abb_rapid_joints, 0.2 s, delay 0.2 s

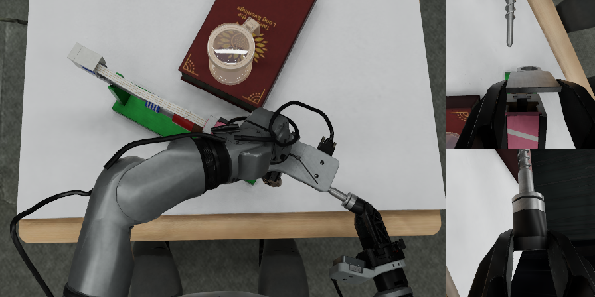R joints 34 -38 5 13 -55 -31 -42, 166 -248 101, 96 23 -17, 22 -19 96, 26. L joints -108 4 -103 26 -57 32 -52, 235 -108 168, -15 -22 -96, -87 50 2, 42. Camera 125 -11 952, 18 -1 -98, -4 -100 0
T_ROB_R: MoveAbsJ [34.4,-37.5,5.1,12.8,-54.6,-30.6,-41.6], vmax, fine, tool0;
T_ROB_R: g_MoveTo 25.9;
T_ROB_L: MoveAbsJ [-107.9,3.9,-102.6,25.5,-56.6,31.7,-51.7], vmax, fine, tool0;
T_ROB_L: g_MoveTo 41.5;

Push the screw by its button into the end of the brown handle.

T_ROB_R: MoveAbsJ [33.0,-34.9,5.9,15.1,-64.7,-25.7,-52.0], vmax, fine, tool0;
T_ROB_R: g_MoveTo 0.0;
T_ROB_L: MoveAbsJ [-107.7,2.8,-104.2,28.6,-54.2,29.5,-53.0], vmax, fine, tool0;
T_ROB_L: g_MoveTo 0.0;
